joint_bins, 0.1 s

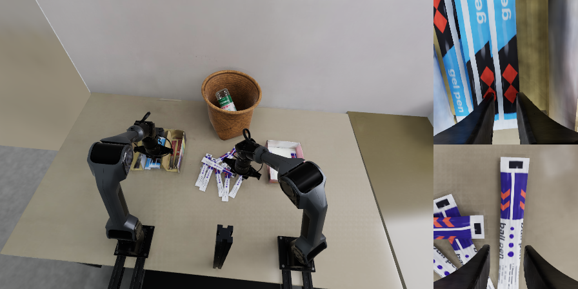R joints 40 114 -70 1 52 59, 283 -82 51, 0 0 -100, -40 -92 0, 28. L joints -1 109 -64 0 49 1, 339 293 39, 2 0 -100, 4 -100 0, 18. Camera -153 4 926, 56 2 -83, 8 -100 3

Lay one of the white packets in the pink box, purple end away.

128 132 130 128 122 128 70 128 124 124 128 137 128 61
